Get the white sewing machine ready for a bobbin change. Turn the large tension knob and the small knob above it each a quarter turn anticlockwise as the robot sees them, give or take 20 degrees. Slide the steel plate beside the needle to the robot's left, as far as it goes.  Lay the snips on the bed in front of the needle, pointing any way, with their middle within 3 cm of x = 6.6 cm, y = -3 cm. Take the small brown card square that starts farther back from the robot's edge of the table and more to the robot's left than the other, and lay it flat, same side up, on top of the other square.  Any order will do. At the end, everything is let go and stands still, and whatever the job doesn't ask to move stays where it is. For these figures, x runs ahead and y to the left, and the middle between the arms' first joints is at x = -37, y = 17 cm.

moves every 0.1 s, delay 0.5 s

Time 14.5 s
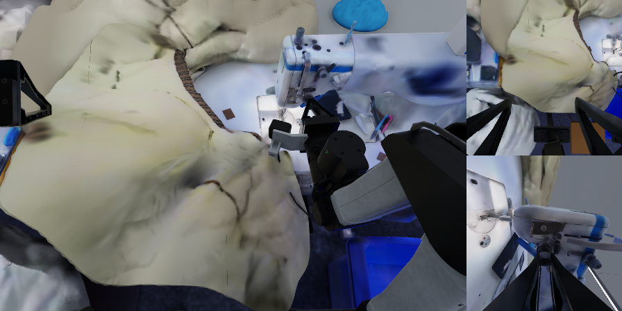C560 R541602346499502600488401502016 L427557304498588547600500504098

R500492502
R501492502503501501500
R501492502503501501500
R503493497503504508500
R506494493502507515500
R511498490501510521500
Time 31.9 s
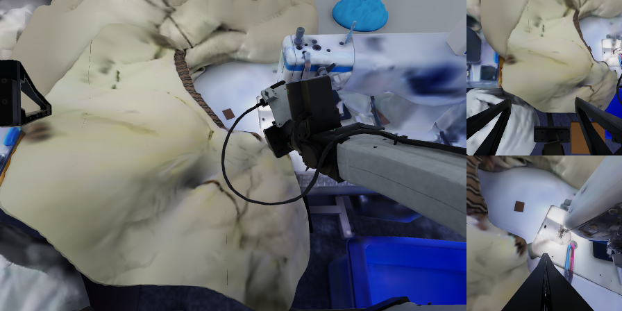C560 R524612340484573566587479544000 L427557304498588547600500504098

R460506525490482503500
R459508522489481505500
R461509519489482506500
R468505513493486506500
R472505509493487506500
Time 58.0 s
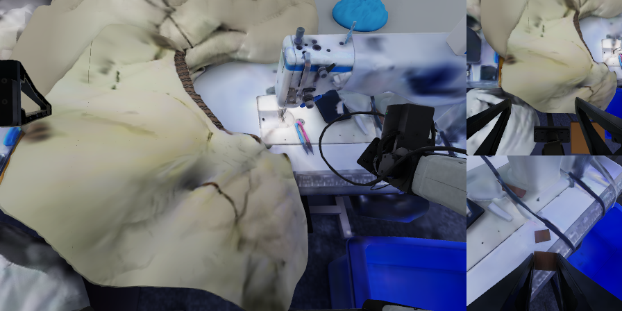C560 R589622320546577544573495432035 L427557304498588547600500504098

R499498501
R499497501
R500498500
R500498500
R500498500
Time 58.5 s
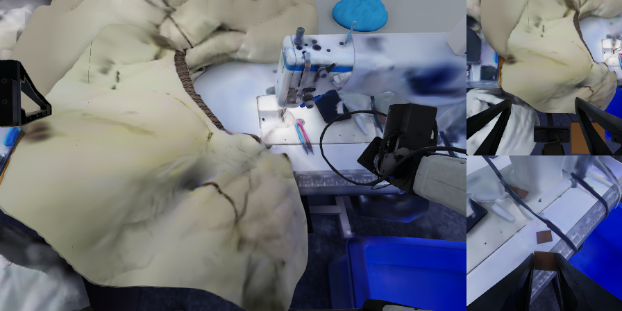C560 R588622321545577545574497433035 L427557304498588547600500504098

hold
hold
hold
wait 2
R505503504
R510506510
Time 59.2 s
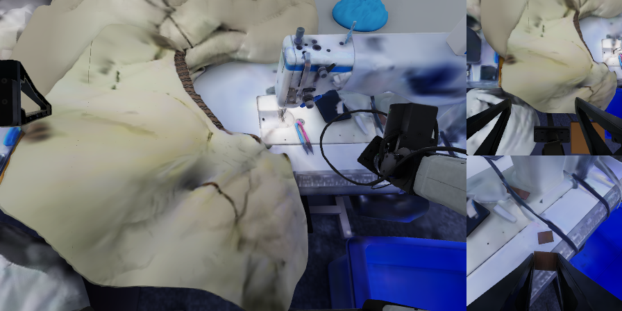C560 R588622321544577546574498433035 L427557304498588547600500504098

R514510513
R514513515
R510510513
R508509512
R508509510
R508509510
R507509509
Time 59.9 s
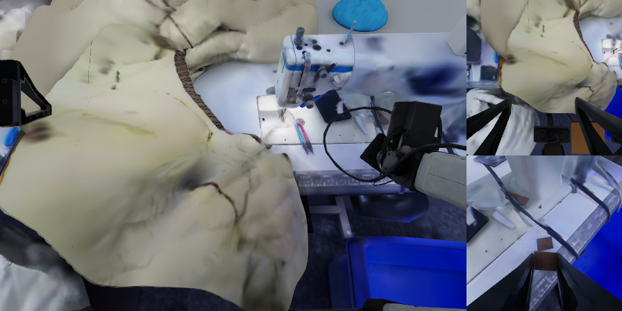C560 R591622324545576547573499432035 L427557304498588547600500504098

R504507507
R503509506
R503512505
R503514504
R502512502
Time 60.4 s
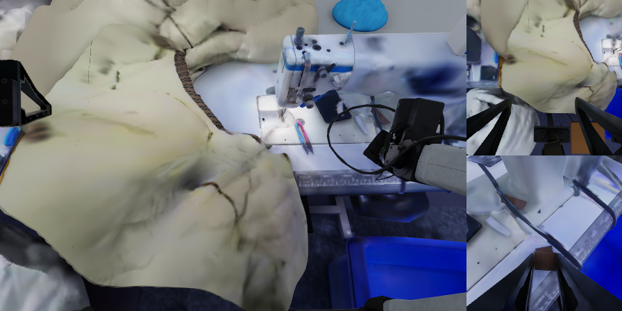C560 R594624327545576547573499432035 L427557304498588547600500504098

R501509501
R501508501
R501508501
R501508501
R501508501
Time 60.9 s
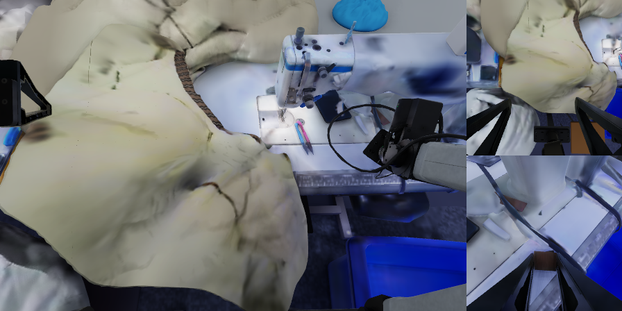C560 R595626329545576548573499432035 L427557304498588547600500504098

R501506501
R501502502
hold
R500500501500500500514
R500500500500500500508
hold
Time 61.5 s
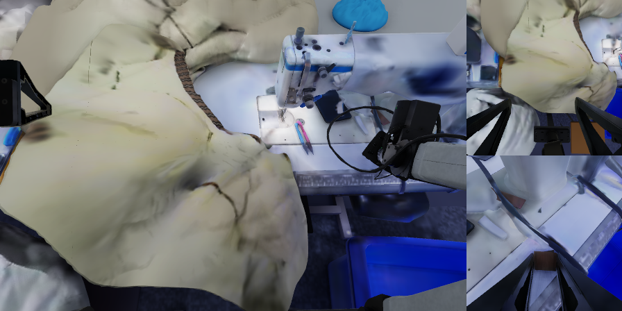C560 R595628329544577546574498432035 L427557304498588547600500504098

hold
hold
hold
hold
hold
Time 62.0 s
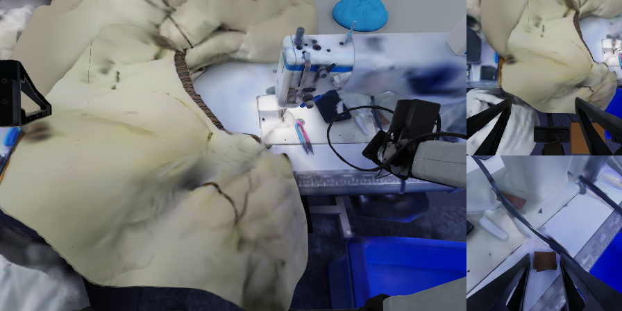C560 R596628329544577546574498433045 L427557304498588547600500504098

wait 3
R498489497
R497477495
R494471499502495493494
R493465507506491485494
R485472504502487481491
R473484494495485480493
R467487488493484481491
R466484487493485482494
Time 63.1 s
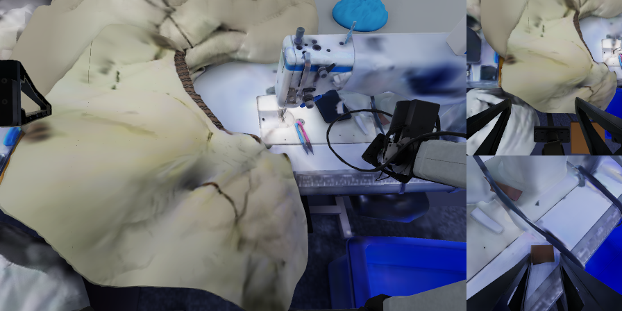C560 R595628327543579543574496433042 L427557304498588547600500504098

R466482485493486484492
R466484483492487485495
R466486481491489487493
R466486481491490488495
R467484483492490489494
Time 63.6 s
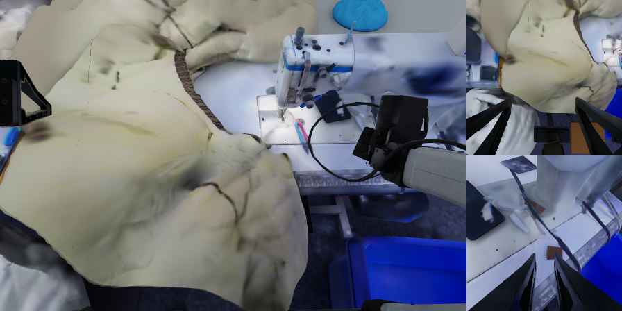C560 R586618330548569555584483448028 L427557304498588547600500504098

R467479489495491490500
R466475494496491491483
R465475496496492492485
R464477499495493493500
R463480502495494493500
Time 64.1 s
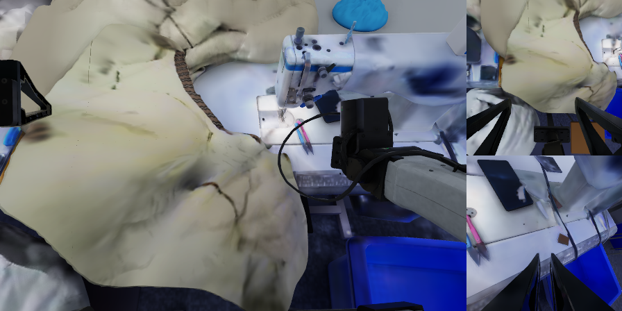C560 R570614324546570554589464471017 L427557304498588547600500504098

R462487506493495493500
R463493508492495493500
R464497515492496494500
R466499519492496494500
R469502524493496495500
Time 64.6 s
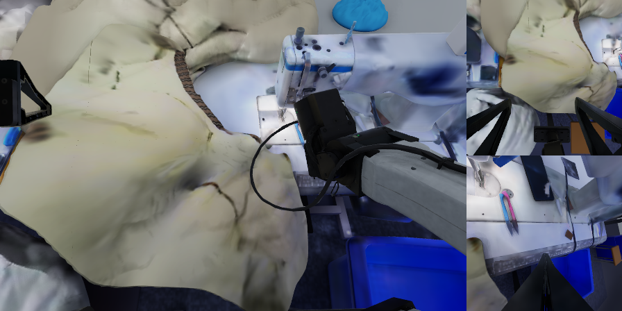C560 R554609320545574550587452493000 L427557304498588547600500504098

R471505526493496495500
R474508528494497496500
R476511529493496496500
R478513529493496496500
R479514530494495496500
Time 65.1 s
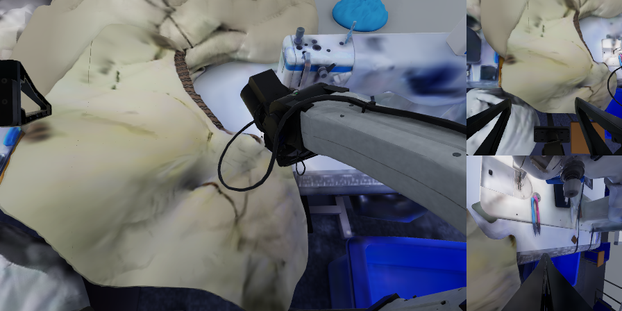C560 R539609325547578541582444511000 L427557304498588547600500504098

R482515531494496497500
R485515531494496497500
R487517531495497497500
R489518532496497497500
R493519532497498498500
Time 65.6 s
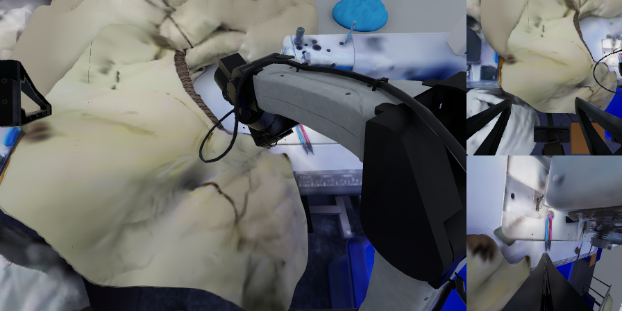C560 R529613339550579534579442520000 L427557304498588547600500504098

R496518529
R499513520
R499512515
R499511513
R500512512
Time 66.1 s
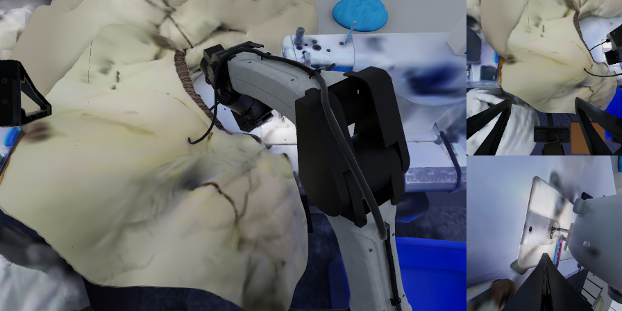C560 R521621353550580532576441527000 L427557304498588547600500504098

R501510507
R502510502
R501510499
R501511498
R501514498
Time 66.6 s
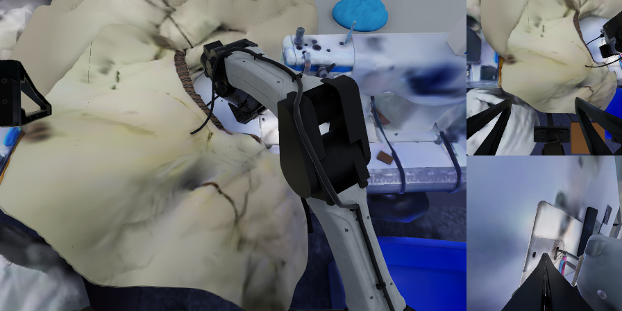C560 R520626363550580532576441528000 L427557304498588547600500504098

R502517496497500498500
R502518495497500498500
R502517495497500498500
R503514494497500498500
R503513493497500498500
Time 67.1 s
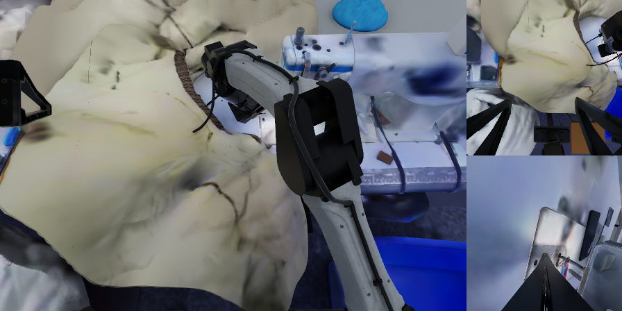C560 R520628364550580532576441528000 L427557304498588547600500504098

R503512493497500498500
R503512493496500498500
R503512493496500498500
R503511493497500498500
R503511493497500498500
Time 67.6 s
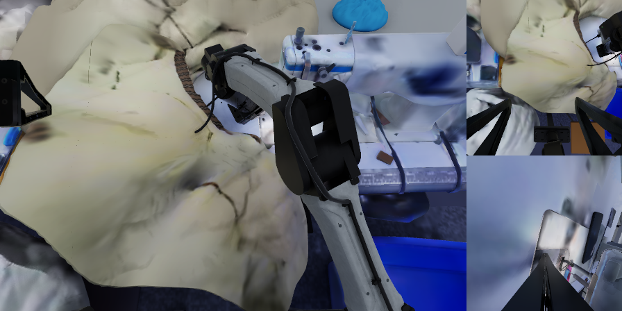C560 R520630365550580533576441527000 L427557304498588547600500504098

R502511493496500499500
R502510493496501500500
R502511493496501500500
R501511493496501500500
R501511493496501501500
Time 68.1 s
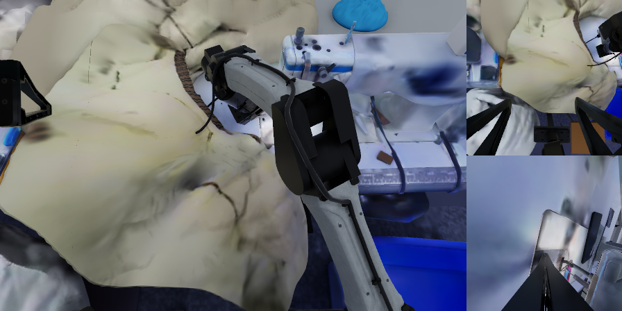C560 R520630365551579534575440527000 L427557304498588547600500504098

R501511494496501501500
R501511493496501501500
R501511494496501501500
R494511493496500506500
R487510494496500511500
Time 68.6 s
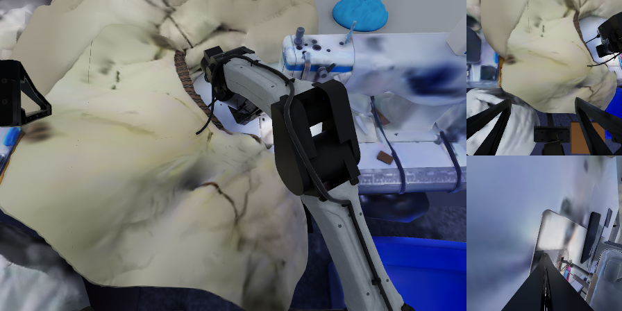C560 R520630365552579534575439527000 L427557304498588547600500504098

R482511492495500517500
R476511492495500525500
R471511492494500530500
R468510492494499533500
R467510492494499531500
R469510490494499528500
R472510490494499524500
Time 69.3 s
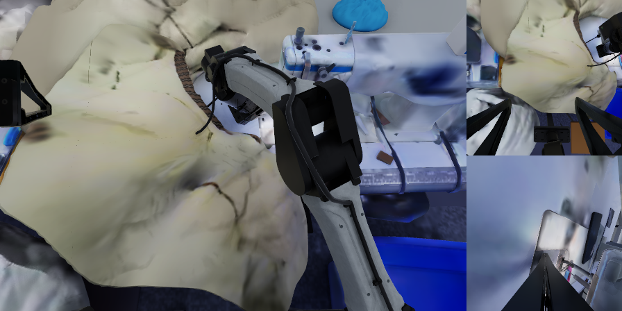C560 R519630365548580534577442526000 L427557304498588547600500504098

R478510490494500518500
R480510490494500514500
R482510490495500511500
R482510490495500510500
R481510490495500510500
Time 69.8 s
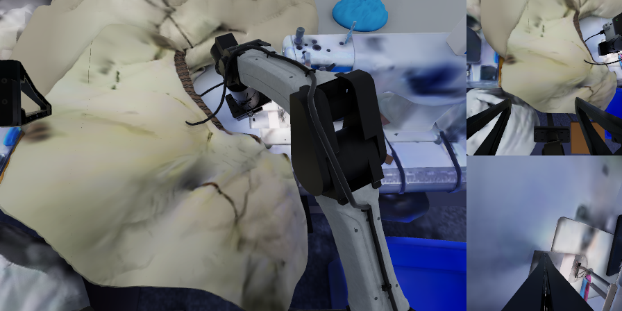C560 R513630366523591534591468527000 L427557304498588547600500504098

R483509490495500509500
R484509490495499508500
R485510491495499507500
R486509491495499507500
R486509491495499507500
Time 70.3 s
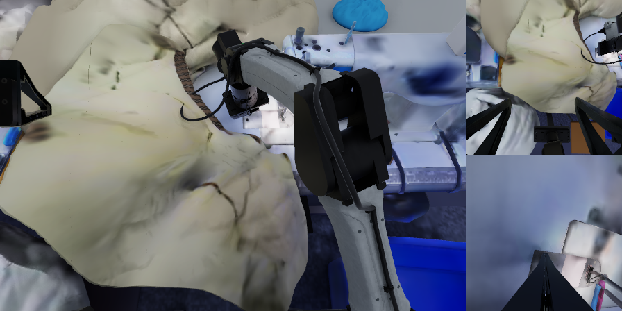C560 R509630365513594533594478527000 L427557304498588547600500504098

R486509491495499507500
R486509491496499506500
R486509491496499506500
R486509491495499506500
R490496491495499506500
R494483491496499506500
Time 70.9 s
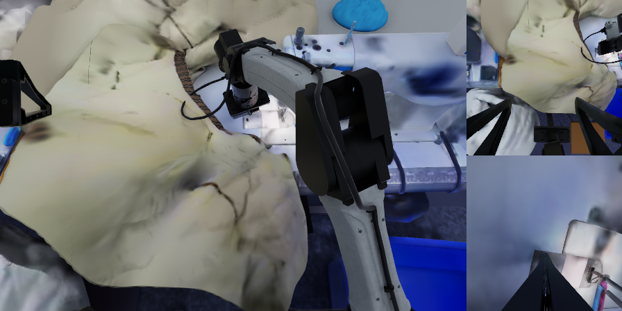C560 R509630366511594532594480526000 L427557304498588547600500504098

R494469492497499506500
R493456494499499506500
R494445496507496506517
R495438499515492506517
R501436489517490505525
R504440480516489504515
R505448475514489503521
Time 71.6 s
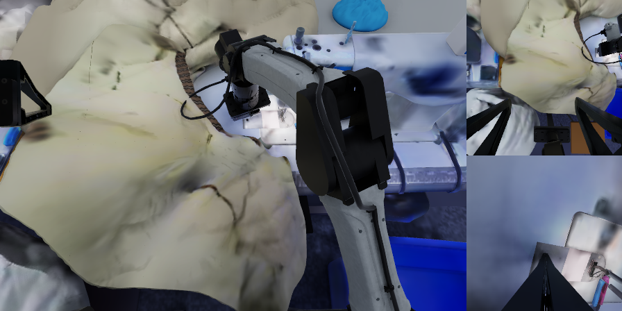C560 R510630361510596525594483529000 L427557304498588547600500504098

R506454473512489502514
R505456473511490502520
R504455474511490503514
R503453475511491503509
R503453475511491503500
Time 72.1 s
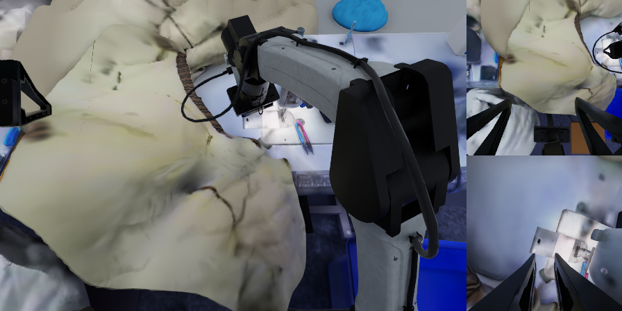C560 R511616356503593537593483534033 L427557304498588547600500504098

R503454475511492504500
R503456474511492504500
R499465482509493504500
R497474492507495503500
R495482498504497502500
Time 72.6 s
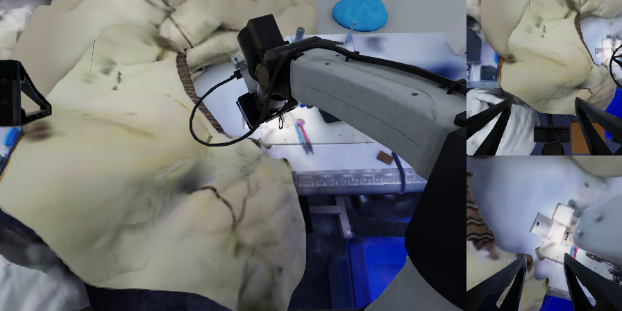C560 R516605344498589546589480542058 L427557304498588547600500504098

R496486498503498502500
R496485498503498502500
R496485498503498502500
R496485499503499502500
R497487499503499502500
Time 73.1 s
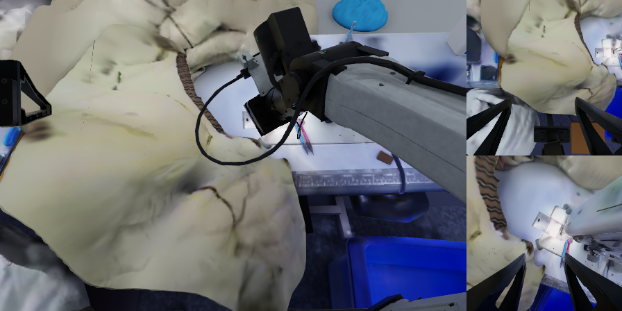C560 R518597337493585552586479546059 L427557304498588547600500504098

R498491501
R499495501
R499497501
R499497502
R500497502
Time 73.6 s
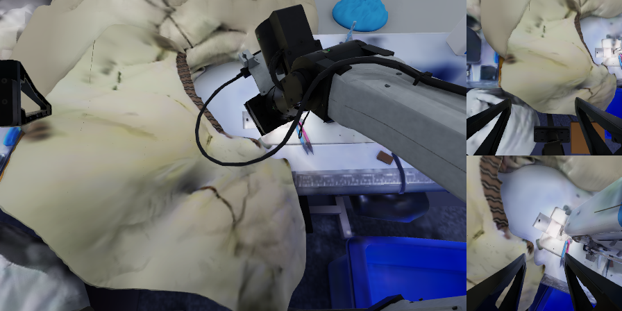C560 R518595337492584553586479547059 L427557304498588547600500504098

R500498502
R499497502
R499498501
R499498501
R500498501
R500498501
R500498501
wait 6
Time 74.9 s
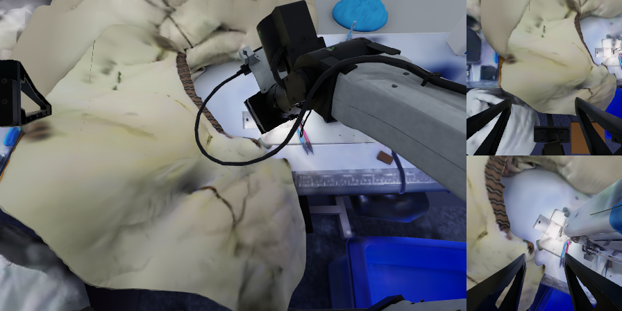C560 R517593337491584554586479547059 L427557304498588547600500504098

hold
hold
hold
hold
hold
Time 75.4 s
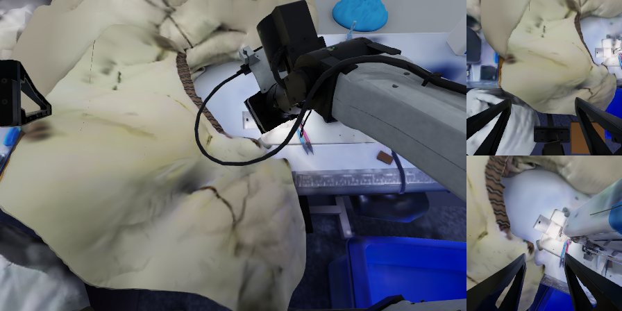C560 R517593337491584554586479547059 L427557304498588547600500504098

hold
hold
hold
hold
hold
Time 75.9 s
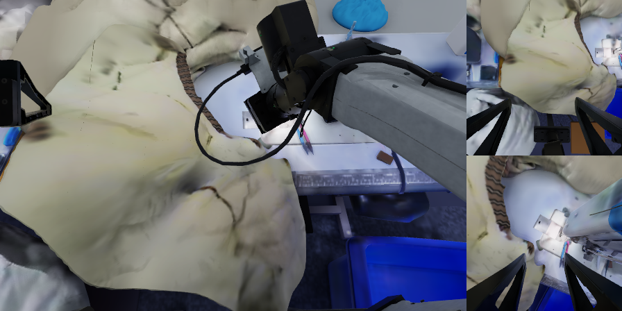C560 R517593337491583554586479547059 L427557304498588547600500504098

done
